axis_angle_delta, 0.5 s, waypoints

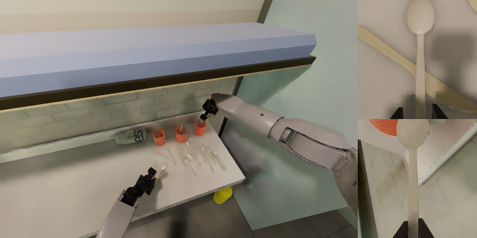R 858 -159 255, 56 -3 -83, 52 79 32, 8. L 463 220 34, 65 -31 -69, -54 -83 -14, 22. Base. Camera 157 61 849, 72 0 -70, 0 -100 0

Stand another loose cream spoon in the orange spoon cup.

right position: 0.8 -0.2 0.1; rotation: -0.66 0.68 0.31 2.9; gripper: 0.2
left position: 0.0 0.0 0.0; rotation: 0.18 0.93 0.31 0.1; gripper: 2.3
base: 0.0 0.0 0.0
